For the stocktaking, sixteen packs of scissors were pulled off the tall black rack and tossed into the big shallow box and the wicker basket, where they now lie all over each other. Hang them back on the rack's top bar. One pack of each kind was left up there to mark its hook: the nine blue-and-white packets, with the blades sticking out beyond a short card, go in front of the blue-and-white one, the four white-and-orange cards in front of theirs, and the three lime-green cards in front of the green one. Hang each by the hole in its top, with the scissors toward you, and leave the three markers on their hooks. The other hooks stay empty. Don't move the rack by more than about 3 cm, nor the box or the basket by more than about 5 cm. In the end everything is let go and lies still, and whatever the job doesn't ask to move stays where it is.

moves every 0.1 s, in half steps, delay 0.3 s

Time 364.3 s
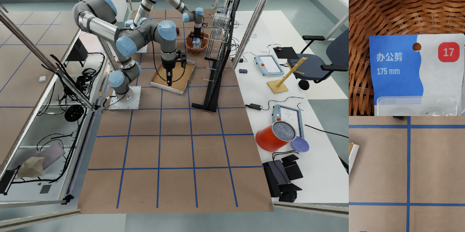C561 R487663399500600500500500400088 L556745622504600504597497475087

L500510502
L498510502
L498510502
L498510502
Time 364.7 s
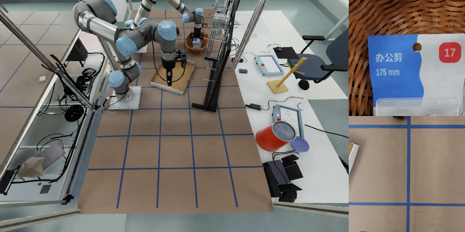C561 R487663399500600500500500400088 L557746622504600504597497475087

L498510502
L498508502
L498504502
L498500502
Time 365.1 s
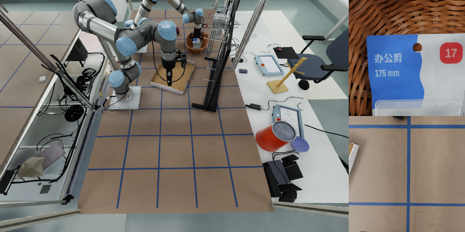C561 R487663399500600500500500400088 L557747622504600504597497475087

hold
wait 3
L500498502500500500460
L500498502500500498460
L500498502500500498460
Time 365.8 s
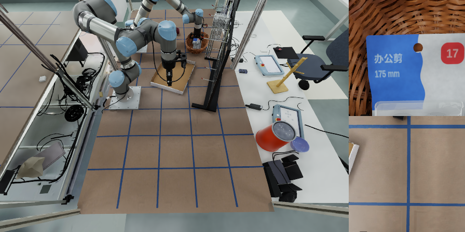C561 R487663399500600500500500400088 L556747622504600504597497475087

hold
L502488500500500500460
L502480500500500500460
L502460498500500500460
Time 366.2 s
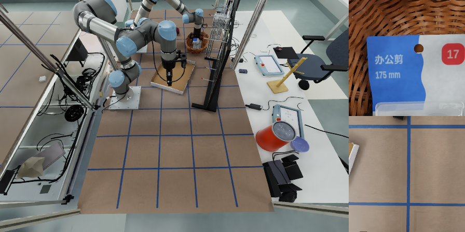C561 R487663399500600500500500400088 L556747622504600504597497475082

L502442498
L502426498
L502418498
L502414498
